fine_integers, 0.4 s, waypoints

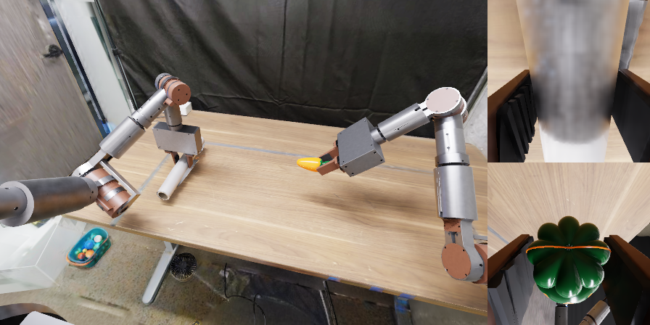R 672 -76 173, 1 67 -74, -100 1 0, 36. L 705 379 59, 1 0 -100, 0 -100 0, 43. Base. Head 14 40. Camera 146 20 592, 74 18 -65, 24 -97 0
67181,-7568,17288,-17856,18014,6845,3605,70506,37904,5894,31375,49,105,4252,0,0,0,2476,6973

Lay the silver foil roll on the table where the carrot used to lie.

66999,2883,8644,-17869,17855,6949,3156,70510,37920,5897,31386,31,91,3694,0,-2,-12,2471,6966
